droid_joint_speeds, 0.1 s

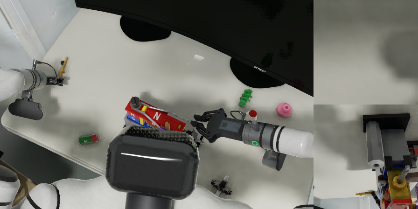R joints -2 100 -92 -104 -89 -71 292, 292 -82 185, 30 81 -50, -94 35 0, 12. L joints -25 -80 125 60 114 34 -3, 453 378 15, 49 -4 -87, 10 100 1, 12. Camera -44 -20 981, 42 5 -91, 13 -99 0

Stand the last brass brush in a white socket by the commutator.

[0.00, 0.00, 0.00, 0.00, 0.00, 0.00, 0.00, 0.81, 0.00, 0.00, 0.00, 0.00, 0.00, 0.00, 0.00, 0.84]
